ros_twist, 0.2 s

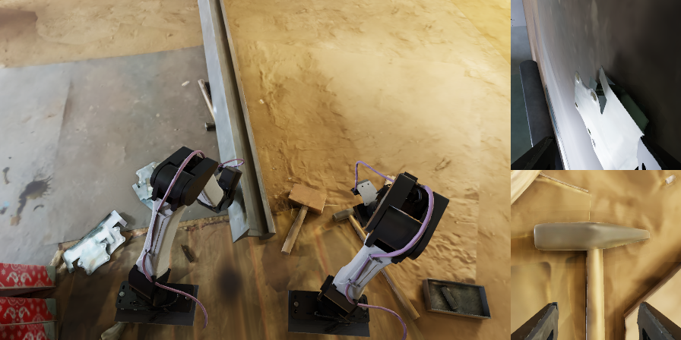R 292 -367 101, 31 13 -94, 42 -91 2, 45. L 409 194 81, 64 65 -41, -30 -28 -91, 45. Camera -134 -44 1023, 53 3 -85, 5 -100 0

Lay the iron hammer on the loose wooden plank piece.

right_twist: {linear: {x: 0.000, y: 0.003, z: -0.002}, angular: {x: -0.01, y: 0.01, z: -0.02}}
right_gripper: {position: 0.045}
left_twist: {linear: {x: -0.001, y: 0.000, z: -0.003}, angular: {x: 0.02, y: 0.01, z: 0.02}}
left_gripper: {position: 0.044}
